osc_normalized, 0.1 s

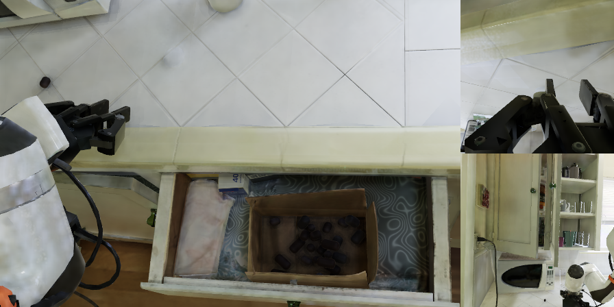R 575 -101 64, 44 -46 -77, 71 71 -2, 33. Camera 174 -311 711, 38 11 -92, -35 -90 -26

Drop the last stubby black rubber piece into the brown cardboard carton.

[0.118, 0.129, -0.008, 0.003, 0.004, 0.003, 0.24]
